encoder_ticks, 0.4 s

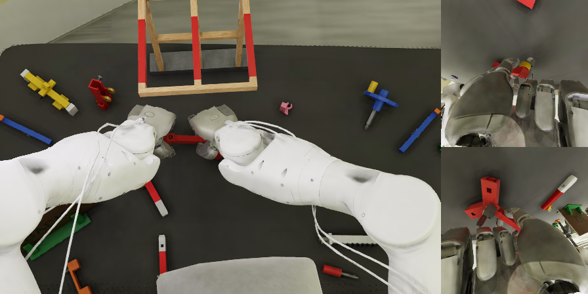R joints 90 -4 -35 66 -65 -6 -22, 516 95 40, 2 22 -97, -99 -12 -5, 11, tips -44 -82 193, -43 -99 194, -28 -73 100, -8 -77 94, 10 -85 84. L joints 117 -24 -65 92 -48 -16 -21, 505 162 64, -1 -4 -100, 99 15 -2, 30, tips -49 73 194, -48 111 193, -28 77 99, -7 79 94, 11 85 83. Camera 170 35 1015, 32 1 -95, 2 -100 0
3076,2000,1649,2800,1312,1975,1797,11,-44,-82,193,-43,-99,194,-28,-73,100,-8,-77,94,10,-85,84,3375,1775,1309,3091,1504,1861,1807,30,-49,73,194,-48,111,193,-28,77,99,-7,79,94,11,85,83

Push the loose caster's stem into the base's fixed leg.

3076,2000,1649,2800,1312,1976,1797,0,-44,-81,193,-43,-99,194,-28,-73,99,-8,-77,94,10,-85,84,3398,1766,1304,3104,1502,1873,1818,34,-49,73,194,-48,111,193,-28,77,99,-7,79,94,11,85,83
